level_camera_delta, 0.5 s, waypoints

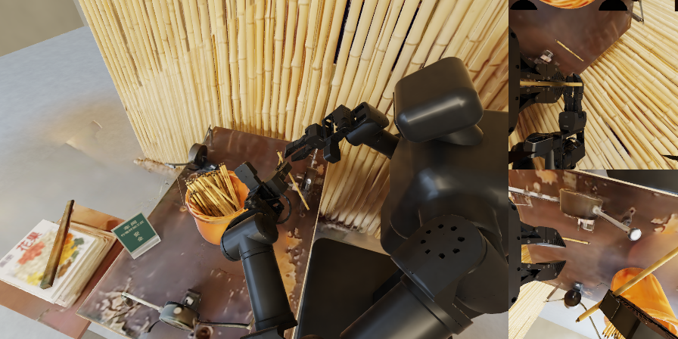R 144 671 720, -54 82 20, -84 -54 -4, 29. L 104 606 600, 35 30 89, 70 -72 -3, 8. Camera 840, 0 72 69, 100 0 0

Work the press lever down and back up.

R616522532555528509501 L607570414517472455492
